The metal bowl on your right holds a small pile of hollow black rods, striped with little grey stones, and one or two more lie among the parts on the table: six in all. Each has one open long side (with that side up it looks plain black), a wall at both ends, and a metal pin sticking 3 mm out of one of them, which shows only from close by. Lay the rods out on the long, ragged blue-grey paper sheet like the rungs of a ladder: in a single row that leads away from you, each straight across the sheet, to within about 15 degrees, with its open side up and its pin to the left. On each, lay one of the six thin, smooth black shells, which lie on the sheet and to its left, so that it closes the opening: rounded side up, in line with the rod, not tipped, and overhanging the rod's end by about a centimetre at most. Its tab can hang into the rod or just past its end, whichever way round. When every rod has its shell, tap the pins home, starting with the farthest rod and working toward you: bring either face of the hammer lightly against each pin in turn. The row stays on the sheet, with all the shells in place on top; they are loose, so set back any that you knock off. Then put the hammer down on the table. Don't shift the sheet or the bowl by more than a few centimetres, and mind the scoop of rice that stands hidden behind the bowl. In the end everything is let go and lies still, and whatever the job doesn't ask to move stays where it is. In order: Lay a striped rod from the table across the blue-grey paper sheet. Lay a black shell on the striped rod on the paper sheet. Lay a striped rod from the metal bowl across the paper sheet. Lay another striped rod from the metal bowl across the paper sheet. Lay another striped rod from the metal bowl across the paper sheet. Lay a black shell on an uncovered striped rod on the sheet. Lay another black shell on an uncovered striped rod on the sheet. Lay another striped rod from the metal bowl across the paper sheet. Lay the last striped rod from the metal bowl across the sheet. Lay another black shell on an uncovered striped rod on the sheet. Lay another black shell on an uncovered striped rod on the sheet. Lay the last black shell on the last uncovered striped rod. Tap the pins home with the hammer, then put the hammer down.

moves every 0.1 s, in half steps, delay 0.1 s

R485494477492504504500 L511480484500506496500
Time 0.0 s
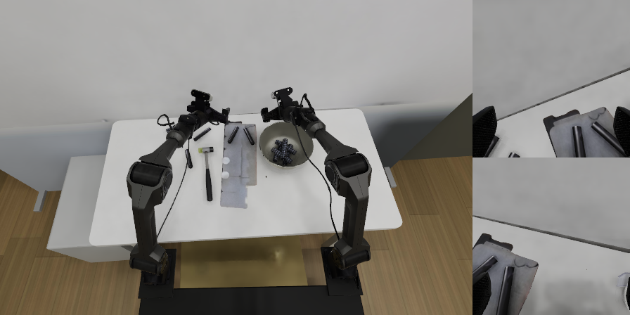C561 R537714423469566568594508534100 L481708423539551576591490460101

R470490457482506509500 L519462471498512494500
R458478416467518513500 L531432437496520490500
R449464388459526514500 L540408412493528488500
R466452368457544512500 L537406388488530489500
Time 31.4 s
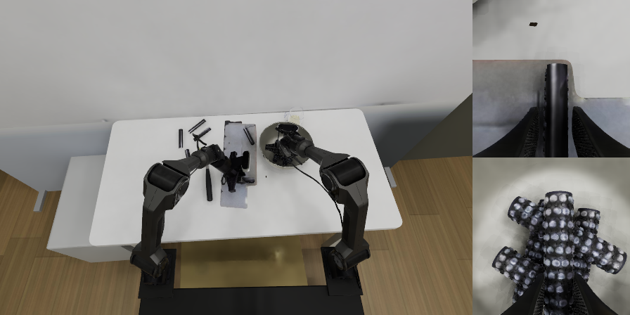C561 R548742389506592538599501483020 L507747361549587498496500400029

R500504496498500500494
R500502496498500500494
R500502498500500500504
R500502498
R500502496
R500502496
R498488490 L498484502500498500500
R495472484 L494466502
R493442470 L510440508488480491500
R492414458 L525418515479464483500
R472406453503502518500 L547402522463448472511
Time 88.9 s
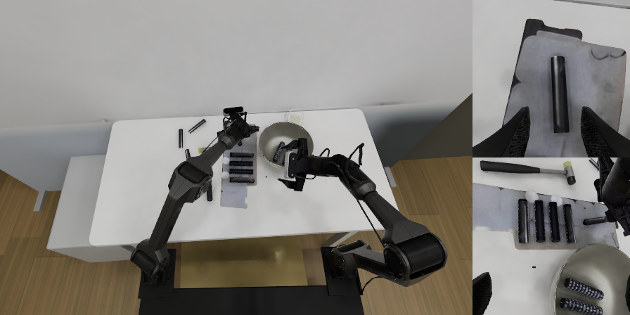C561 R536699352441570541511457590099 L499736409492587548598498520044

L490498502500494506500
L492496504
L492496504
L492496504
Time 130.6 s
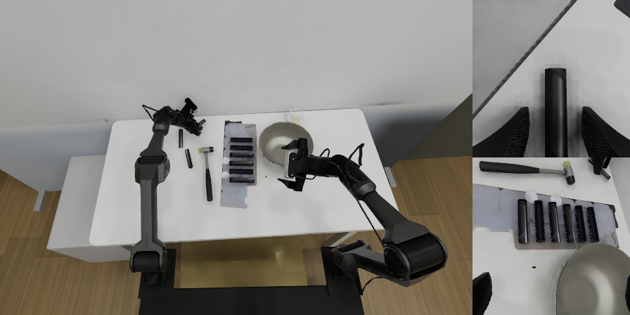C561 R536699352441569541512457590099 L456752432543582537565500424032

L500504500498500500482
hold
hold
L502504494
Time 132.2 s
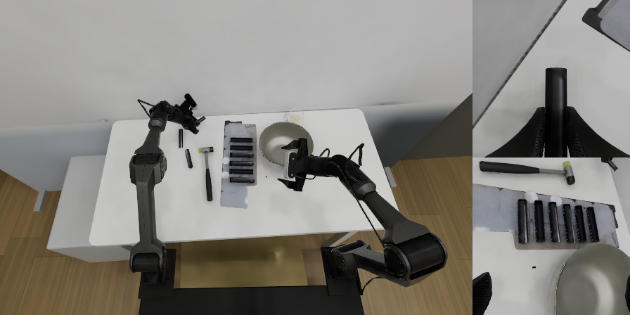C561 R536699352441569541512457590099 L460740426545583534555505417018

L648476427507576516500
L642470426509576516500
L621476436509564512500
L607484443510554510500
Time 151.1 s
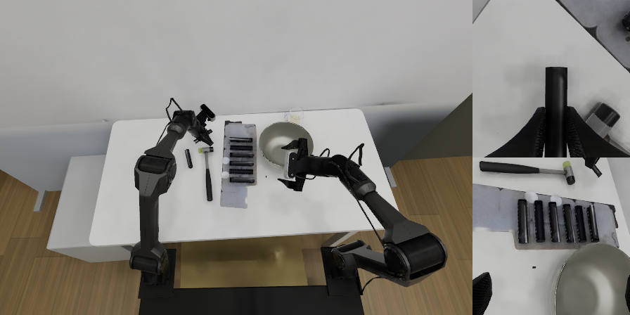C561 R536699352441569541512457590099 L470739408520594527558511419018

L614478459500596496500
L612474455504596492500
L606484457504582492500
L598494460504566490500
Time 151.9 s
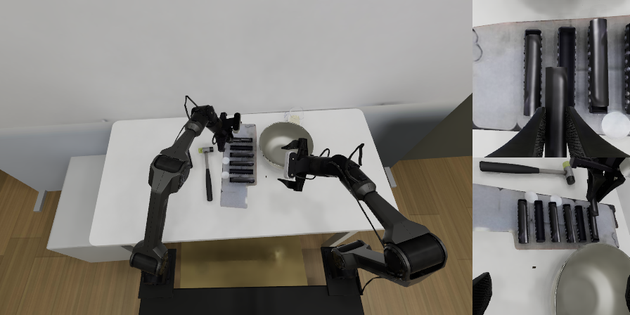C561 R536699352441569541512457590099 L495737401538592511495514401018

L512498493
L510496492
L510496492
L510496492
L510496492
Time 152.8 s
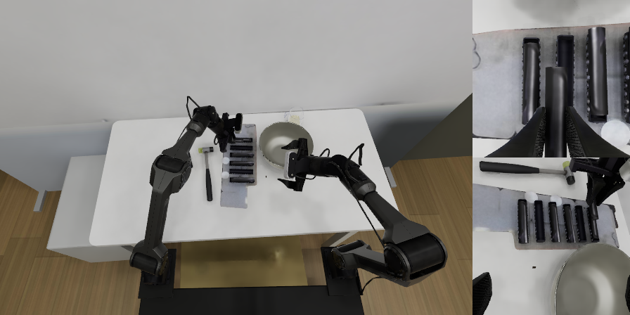C561 R536699352441569541512457590099 L497737401540591510495514401018

L502502496
L502502496
L502502496
L500502496
L500502496
L500502496
L500502496
L500502496
L518510495
L536520494
L546526492
L546530492
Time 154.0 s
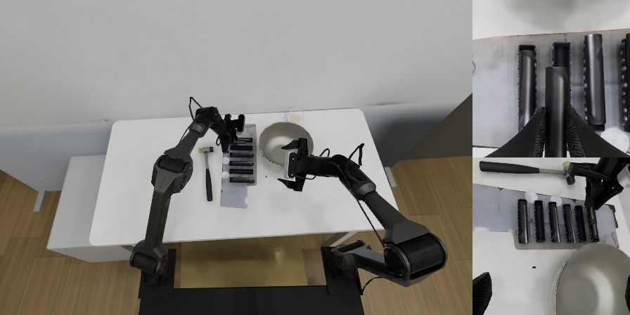C561 R536699352441569541512457590099 L502739399540591508493512401018

L532526499
L518522505
L504522508506496500500
L500524510506496500500
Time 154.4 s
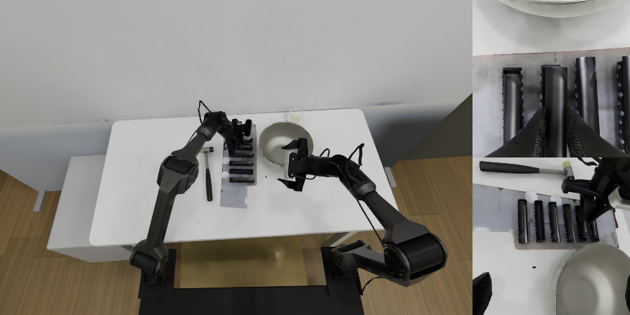C561 R536699352441569541512457590099 L506743398540591508493512401018

L498524508
L498520506
L498514502
L498510500
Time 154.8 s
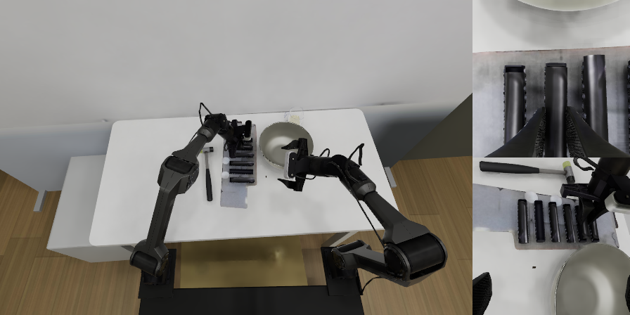C561 R536699352441569541512457590099 L506746399540591510494513401018

L498508500
L498506502
L498506502
L498506502
L498506502
L498506502
L498506502
L498506502
L498506500
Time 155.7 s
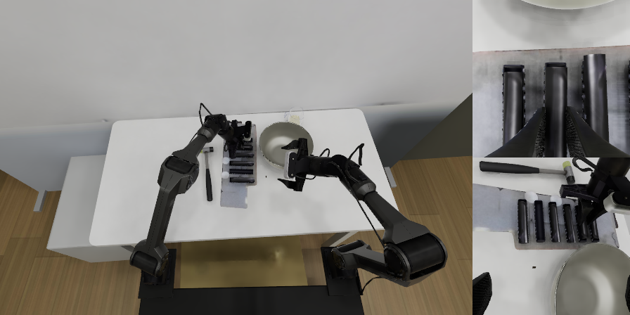C561 R536699352441569541512457590099 L506746399540591510494513401018

L498506500
L498504500
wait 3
L498504500500500500514
L500502500500500500511
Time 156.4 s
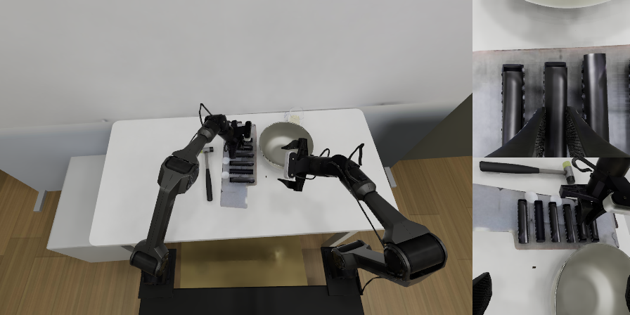C561 R536699352441569541512457590099 L506746399540591510494513401020

L500502502500500500506
hold
hold
hold
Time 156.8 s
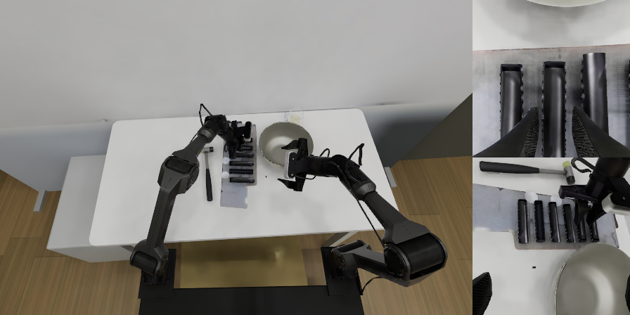C561 R536699352441569541512457590099 L506747399540591510494513401029

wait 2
L496482502
L490466502500498500500
L470458499496478504500
L452452498490460508500
L426460495485434511516
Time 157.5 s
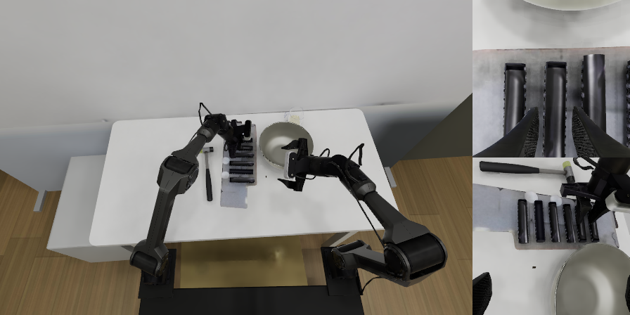C561 R536699352441569541512457590099 L504742399538592512502512401029

L406476490481420513516
L397484485483410511508
L394484487487406511500
L396480487494404508500
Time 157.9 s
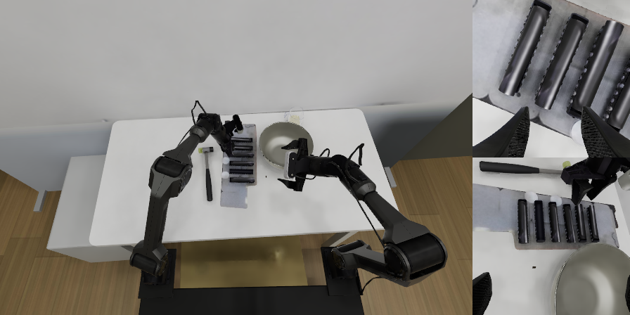C561 R536699352441569541512457590099 L489740396524596516546503411045

L397476483498404506500
L397476477502404504500
L397474475506404500500
L399474469510404498500
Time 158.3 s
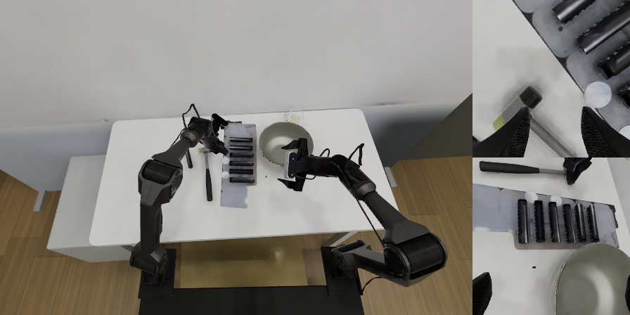C561 R536699352441569541512457590099 L476737392511597522581504441045

L399472467514404495500
L404472462518406493500
L406472458521408489500
L419488466521422489500
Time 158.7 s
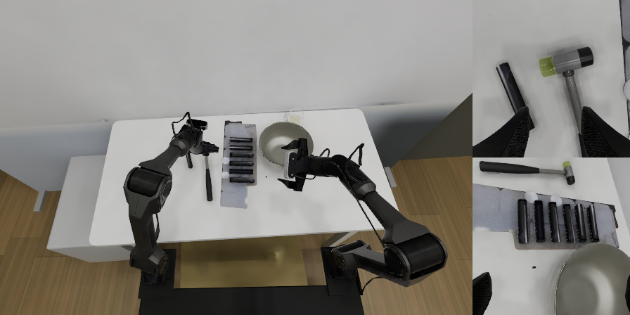C561 R536699352441569541512457590099 L459733384496595532600505498045

L433502477521438489500
L458518496514464495500
L476524509508482496500
L487516511504494500500
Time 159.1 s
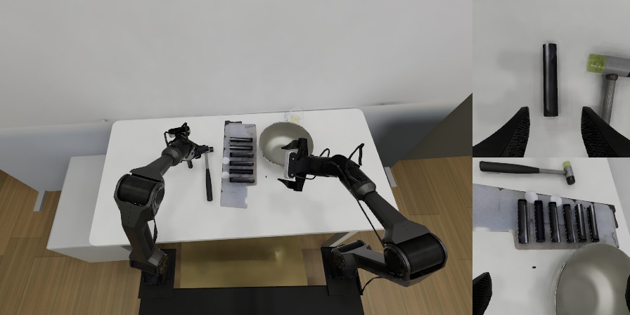C561 R536699352441569541512457590099 L451734382491592538597499526045

L492512506
L492506502
L492502502
L494502502
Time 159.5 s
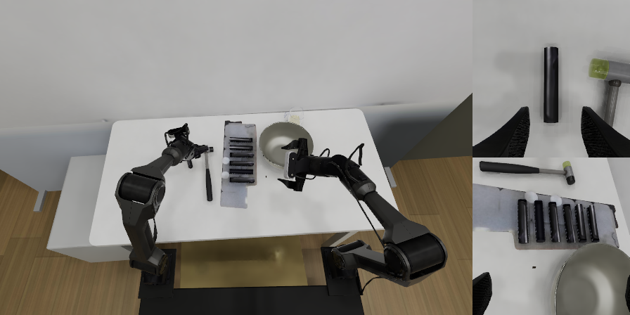C561 R536699352441569541512457590099 L451735383490592537596499527045

L494502502
L494502502
L494502502
L494502502
L494502502
L496502500
L496502498
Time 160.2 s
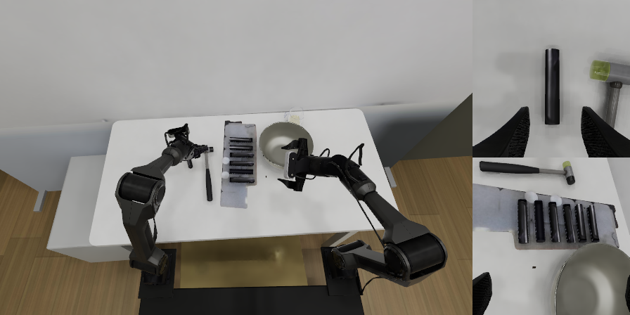C561 R536699352441569541512457590099 L451735383490592538596500526045

hold
hold
hold
hold
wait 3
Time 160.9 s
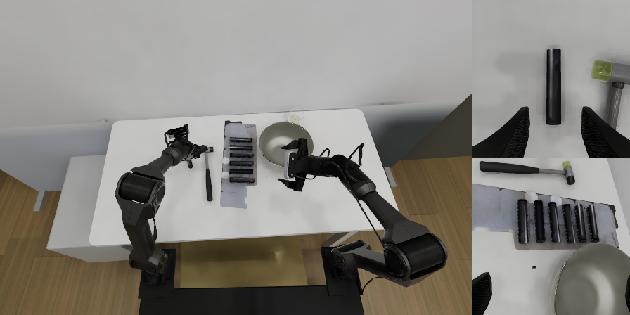C561 R536699352441569541512457590099 L450736383490592538596500526045

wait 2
L497530514
L493560526
L493574532
L492568534
L497548532
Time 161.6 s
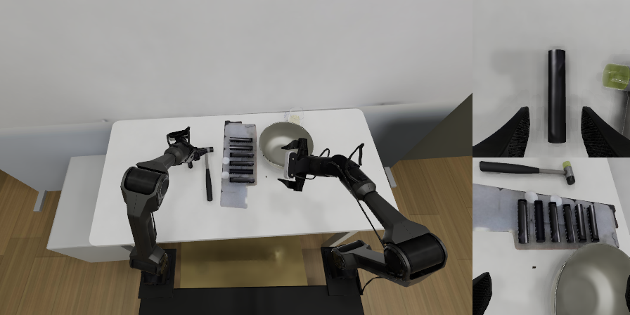C561 R536699352441569541512457590099 L449745385489593536596501526045

L499532530
L501518524
L501510520
L501502514
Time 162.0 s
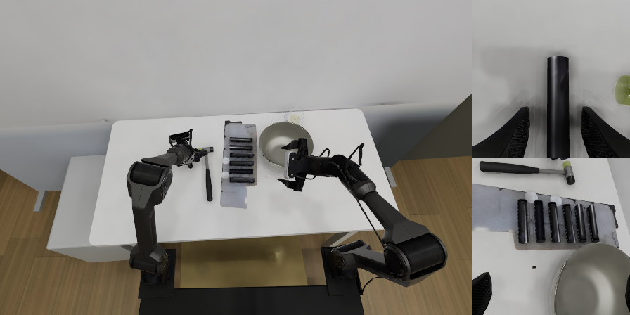C561 R536699352441569541512457590099 L448752388489592537597501526045

L501500512
L502500508504500500469
L502500508504500500469
L502500506502500498482
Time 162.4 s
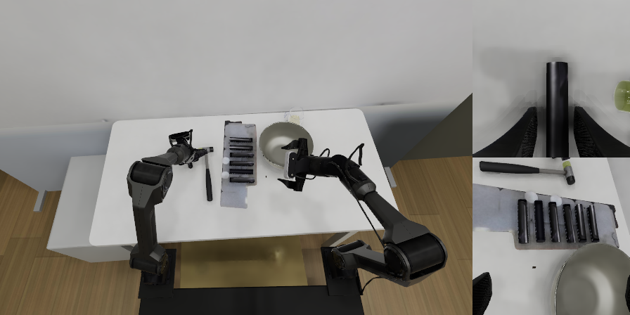C561 R536699352441569541512457590099 L448752389489592538596500526018

L502502502
hold
hold
L504502500500500500506
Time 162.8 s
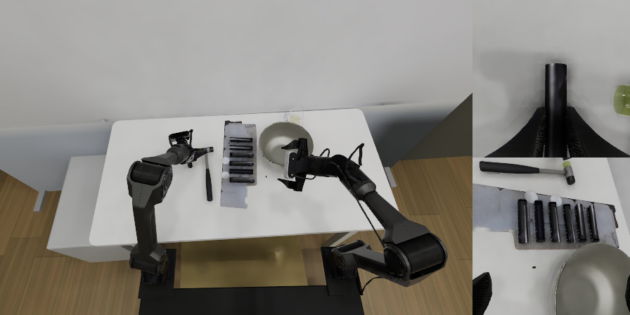C561 R536699352441569541512457590099 L448752390490592539597500526018

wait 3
L502488498
L504474496
L509446480498504502500
L514420467496508502500
L524428459488528507500
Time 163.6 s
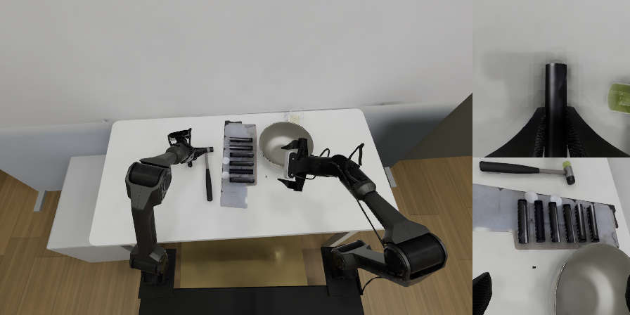C561 R536699352441569541512457590099 L449746388490591539597500525018

L534448458477548513500
L546466460471570515500
L558468469471582511500
L567464471476588503500
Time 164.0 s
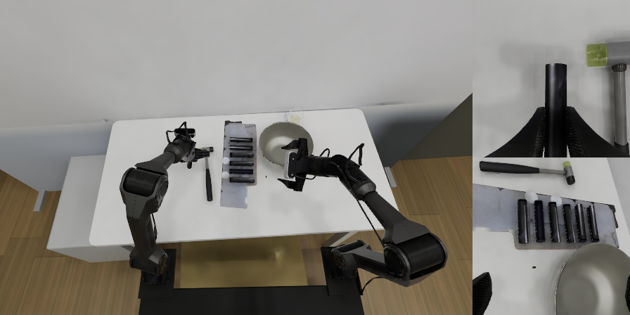C561 R536699352441569541512457590099 L454740382495596528599508493018

L575462471478592497500
L581466470482594491500
L587472470485594487500
L589484472491594482500
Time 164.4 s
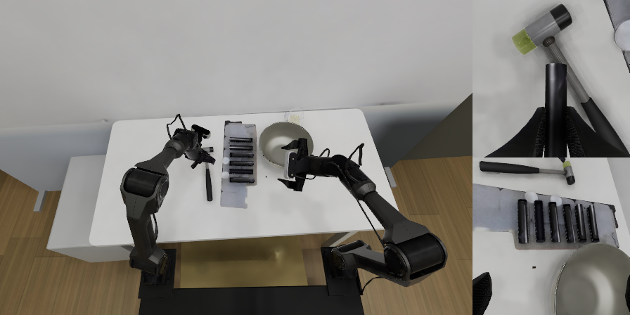C561 R536699352441569541512457590099 L465736378510598515583501445018

L591494472495594478500
L591500472501594474500
L593498474507594472500
L595490478513592469500
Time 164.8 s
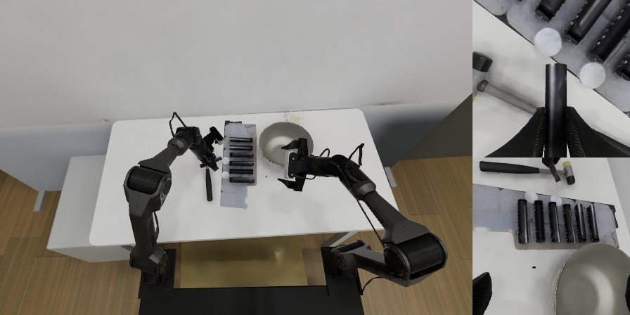C561 R536699352441569541512457590099 L477736375526596507551492414018

L595486478518592467500
L591488482517576469500
L587494484517562473500
L573502487511536480500
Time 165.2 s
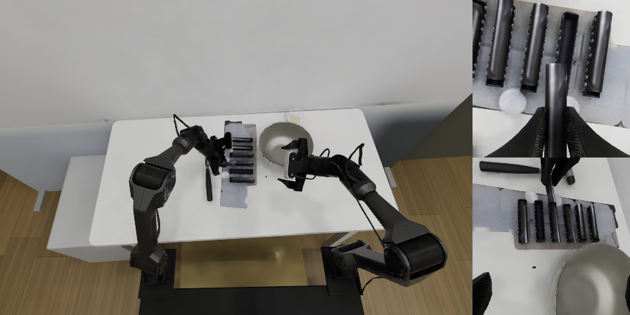C561 R536699352441569541512457590099 L492736372544590499502498400018

L558508491505520488500
L538504498502508494500
L522496501
L514492503
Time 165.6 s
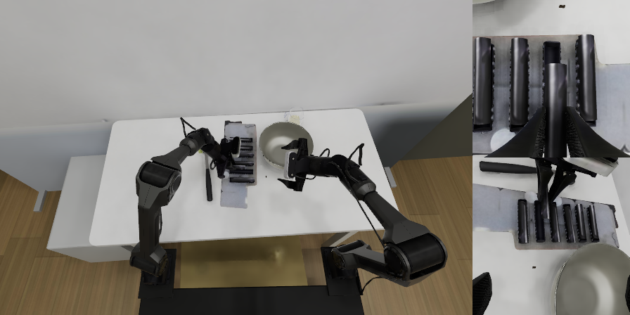C561 R536699352441569541512457590099 L498739371547588496494498400018

L512490503
L512490503
L512490503
L512490501
L512490501
L512490501
L512492501
L512492501
L512490501
L512490501
L512492501
L512492501
L512490501
L512490501
L528500499
L546508500500500496500
L558512499
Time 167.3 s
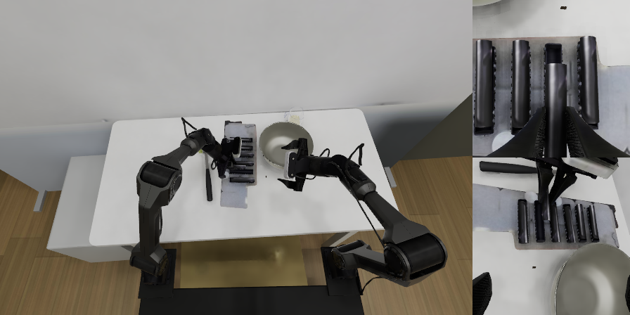C561 R536699352441569541512457590099 L500740371547588496493499400018

L560512499500498494500
L546510500500498494500
L532510501
L520512503
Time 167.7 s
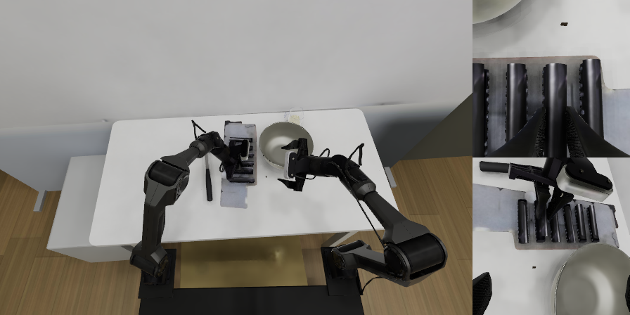C561 R536699352441569541512457590099 L506744370547588496494499400018

L514516503
L508514502
L502514500500500500500
L502508498
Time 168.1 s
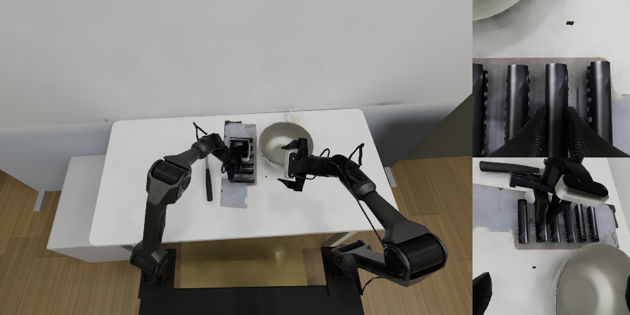C561 R536699352441569541512457590099 L507746371548588497496499400018

L502504496
L502502494
L502500494
L502502494
L504500494
L502500494
L504500494
L504500494
L502500494
L502500494
L504500494
L504500494
L502500492
L503500488496504500500
L503500488
L504498490
L504498492
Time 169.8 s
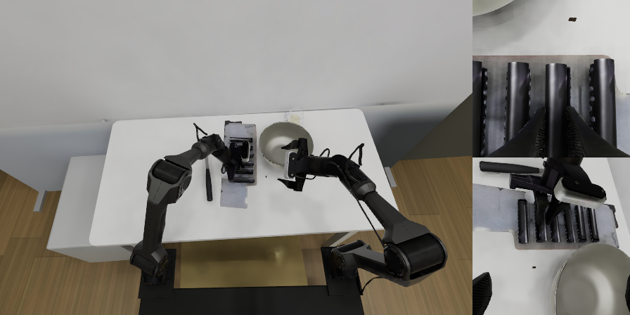C561 R536699352441569541512457590099 L506747372547588497496499400018

L504498492
L504498492
L504496492
L504496492
L504496492
L504498492
L504496492
L504496494
L504498494
L504498496
L504498496
L504496496
L504496496
L504498496
L504496496
L504496496
L504498496
L504498496500502498514
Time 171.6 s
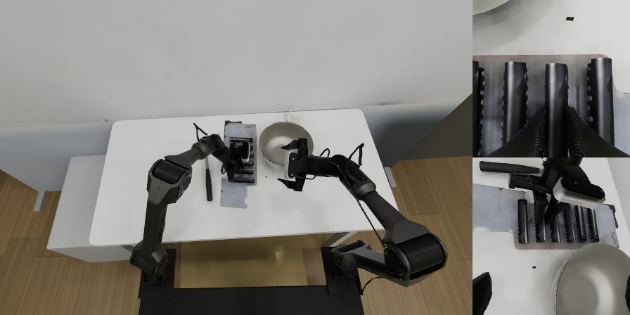C561 R536699352441569541512457590099 L506747371547588497495499400018

L504496496500502498511
L504498496500502498506
L504498496
L504498496
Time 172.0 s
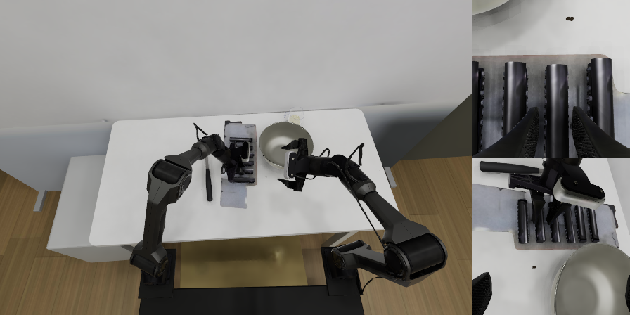C561 R536699352441569541512457590099 L506747371547588497495499400029

L504498496
L504498496
L504498496
L498482496498498500500
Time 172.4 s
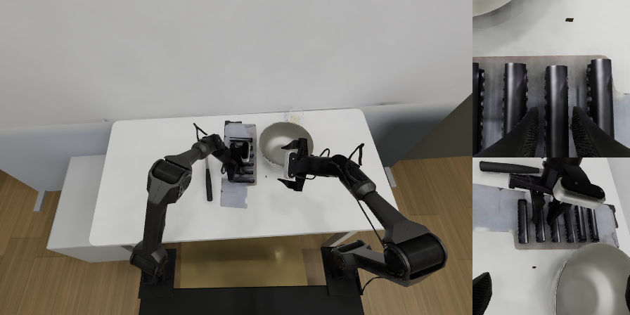C561 R536699352441569541512457590099 L506747371548588497495499400029

L494466498
L476458499490478508500
L460456500483458515500
L444466505477434523516
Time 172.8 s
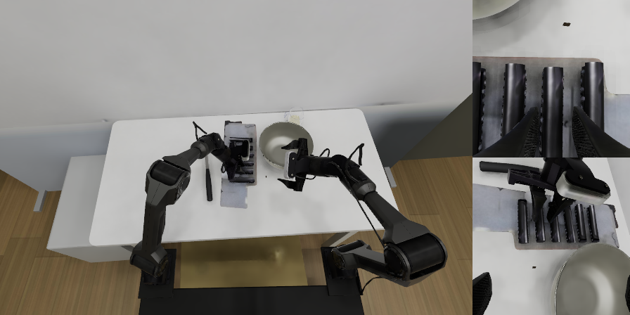C561 R536699352441569541512457590099 L505743370546589497504495400029

L432478507475420529516
L426484509477412529508
L421482510481406527500
L421476514487404523500
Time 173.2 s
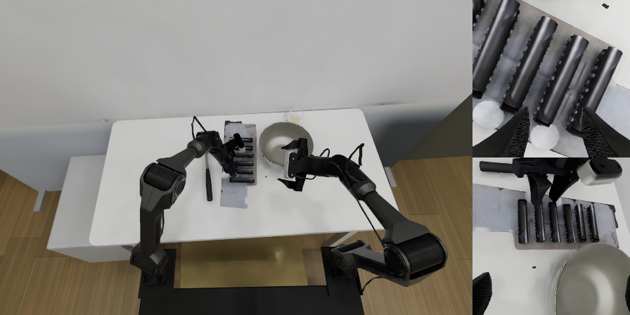C561 R536699352441569541512457590099 L496740371533594501543486411045

L421472518491402522500
L421468522499402518500
L419466524503400516500
L421462526509400512500
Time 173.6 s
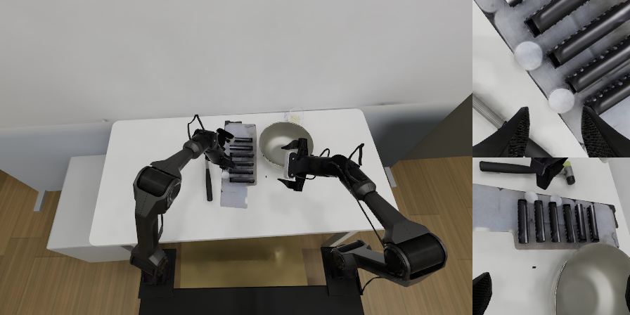C561 R536699352441569541512457590099 L483736373515598511588492452045

L421458528516400511500
L429468531518412507500
L438480531518426505500
L459504528514454503500
